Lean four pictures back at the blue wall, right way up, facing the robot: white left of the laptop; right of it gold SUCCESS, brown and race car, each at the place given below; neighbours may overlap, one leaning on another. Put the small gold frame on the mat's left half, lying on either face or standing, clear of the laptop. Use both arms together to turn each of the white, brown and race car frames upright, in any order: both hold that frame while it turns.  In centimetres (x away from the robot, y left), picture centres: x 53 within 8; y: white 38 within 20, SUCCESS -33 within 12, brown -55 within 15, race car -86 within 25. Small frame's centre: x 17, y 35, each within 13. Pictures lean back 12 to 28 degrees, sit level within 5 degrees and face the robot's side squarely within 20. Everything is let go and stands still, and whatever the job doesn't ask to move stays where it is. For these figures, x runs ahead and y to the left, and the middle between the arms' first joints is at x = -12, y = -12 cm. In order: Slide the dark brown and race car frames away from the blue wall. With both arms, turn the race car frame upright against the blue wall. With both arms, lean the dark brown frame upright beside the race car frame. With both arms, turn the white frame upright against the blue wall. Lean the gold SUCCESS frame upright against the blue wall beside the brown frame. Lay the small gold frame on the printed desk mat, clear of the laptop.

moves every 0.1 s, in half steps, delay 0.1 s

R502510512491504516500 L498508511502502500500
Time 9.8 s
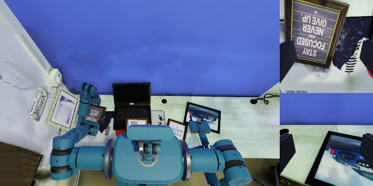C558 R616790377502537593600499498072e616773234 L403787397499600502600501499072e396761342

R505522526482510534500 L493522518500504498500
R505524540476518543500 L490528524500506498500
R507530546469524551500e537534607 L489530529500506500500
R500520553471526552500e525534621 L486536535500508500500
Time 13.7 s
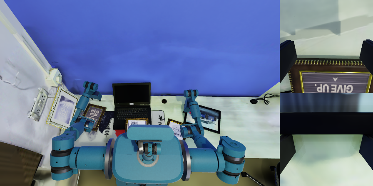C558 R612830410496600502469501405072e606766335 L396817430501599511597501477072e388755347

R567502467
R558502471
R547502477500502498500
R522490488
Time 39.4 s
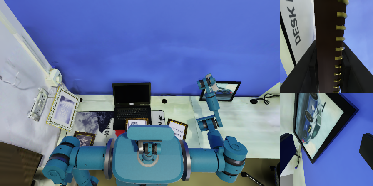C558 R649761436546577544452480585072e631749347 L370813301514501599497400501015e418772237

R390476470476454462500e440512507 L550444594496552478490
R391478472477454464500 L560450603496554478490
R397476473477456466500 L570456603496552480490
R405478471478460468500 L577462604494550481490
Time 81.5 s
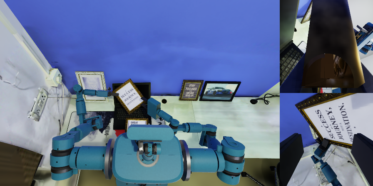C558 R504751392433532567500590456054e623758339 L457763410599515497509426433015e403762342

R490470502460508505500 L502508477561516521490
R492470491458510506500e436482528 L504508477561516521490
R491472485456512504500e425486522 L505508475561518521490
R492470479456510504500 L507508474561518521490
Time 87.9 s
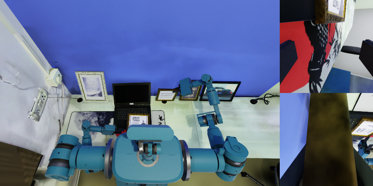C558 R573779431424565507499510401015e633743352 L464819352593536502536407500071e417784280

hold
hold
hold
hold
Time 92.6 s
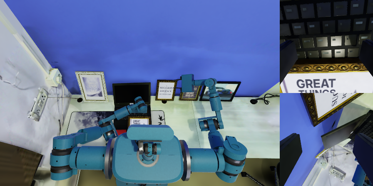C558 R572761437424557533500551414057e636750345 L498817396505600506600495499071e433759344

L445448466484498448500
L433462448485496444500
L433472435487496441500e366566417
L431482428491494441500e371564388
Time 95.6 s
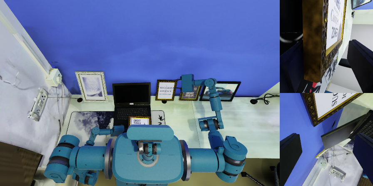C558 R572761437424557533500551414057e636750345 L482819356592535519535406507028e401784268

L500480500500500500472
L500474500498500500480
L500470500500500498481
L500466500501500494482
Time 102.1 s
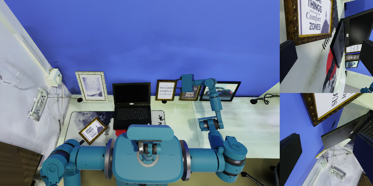C558 R572761437424557533500551414057e636750345 L389808324547540578521408534071e404757214

done
